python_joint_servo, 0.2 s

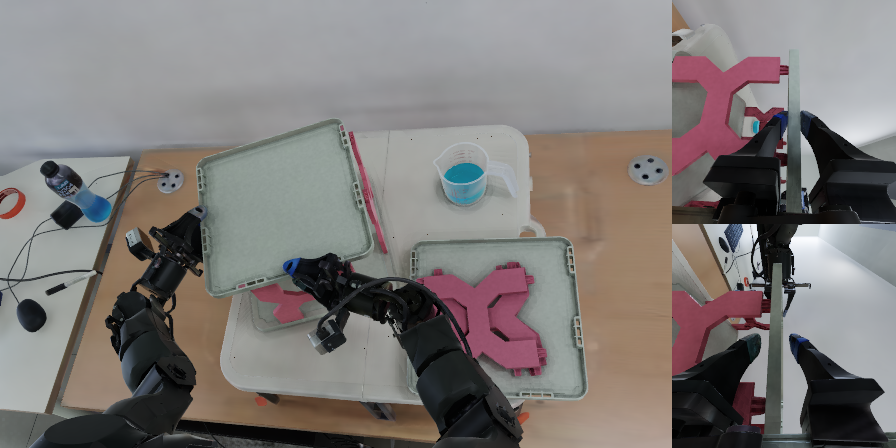R joints 30 8 -46 49 -64 -22 45, 326 106 199, 26 97 -1, 0 1 100, 34. L joints -33 -16 -54 31 -72 -27 65, 428 277 198, 94 -35 0, 0 0 100, 14. Camera -3 -203 993, 44 27 -86, 14 -96 -23
right.servo_j([0.526, 0.145, -0.795, 0.863, -1.116, -0.391, 0.793])
right.gripper.move(0.034)
left.servo_j([-0.577, -0.279, -0.946, 0.534, -1.262, -0.480, 1.142])
left.gripper.move(0.014)

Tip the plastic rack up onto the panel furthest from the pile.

right.servo_j([0.530, 0.140, -0.799, 0.863, -1.117, -0.387, 0.796])
right.gripper.move(0.000)
left.servo_j([-0.577, -0.279, -0.947, 0.534, -1.263, -0.480, 1.143])
left.gripper.move(0.000)
